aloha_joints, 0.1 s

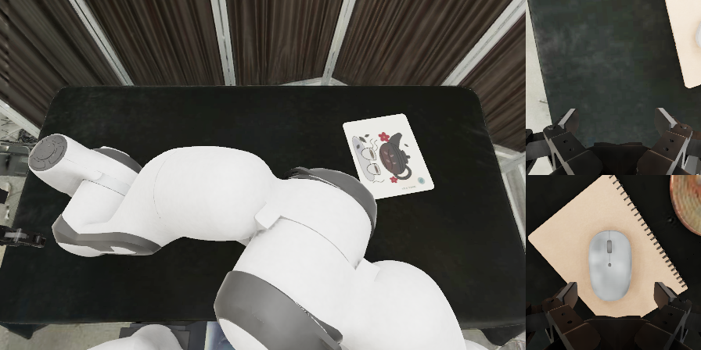R joints 39 44 25 -92 -22 130 45, 348 351 77, 0 0 -100, -30 -95 0, 85. L joints 24 -17 30 -159 14 143 -4, 237 543 149, 0 0 -100, 1 -100 0, 84. Camera 147 -12 854, 37 2 -93, 5 -100 0
[0.410, -0.292, 0.519, -2.774, 0.239, 2.503, -0.073, 0.99, 0.674, 0.759, 0.444, -1.599, -0.388, 2.269, 0.783, 1.00]

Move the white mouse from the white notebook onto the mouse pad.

[0.410, -0.292, 0.519, -2.774, 0.239, 2.503, -0.073, 1.00, 0.686, 0.784, 0.435, -1.572, -0.395, 2.270, 0.785, 1.00]
